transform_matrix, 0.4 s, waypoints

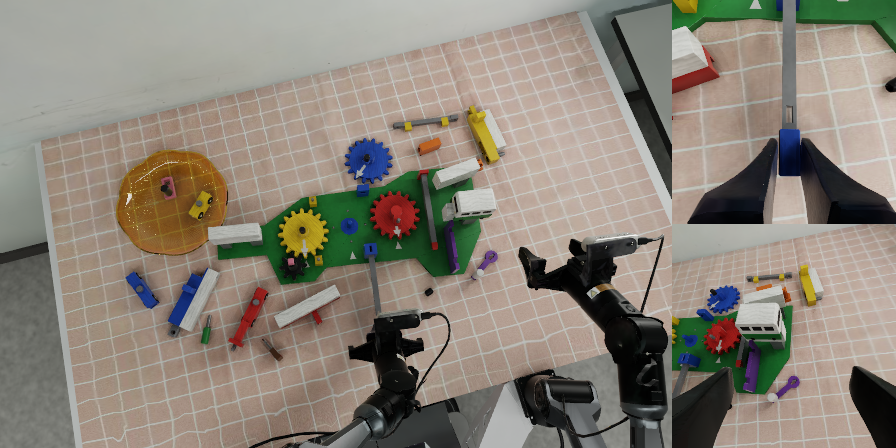R 253 -318 258, 73 2 -69, -10 -99 -13, 90. L 209 -14 50, 50 -10 -86, -17 -99 2, 16. Camera 167 97 1180, 25 -7 -97, -27 -96 0
right matrix: 0.681 -0.096 0.726 0.253 -0.164 -0.986 0.023 -0.318 0.714 -0.134 -0.687 0.258; gripper: 0.090
left matrix: 0.849 -0.167 0.502 0.209 -0.135 -0.986 -0.099 -0.014 0.511 0.016 -0.859 0.050; gripper: 0.016

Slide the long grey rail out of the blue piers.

right matrix: 0.682 -0.096 0.725 0.253 -0.168 -0.985 0.027 -0.318 0.712 -0.140 -0.688 0.258
left matrix: 0.851 -0.176 0.495 0.193 -0.154 -0.984 -0.086 -0.011 0.503 -0.003 -0.864 0.050; gripper: 0.000
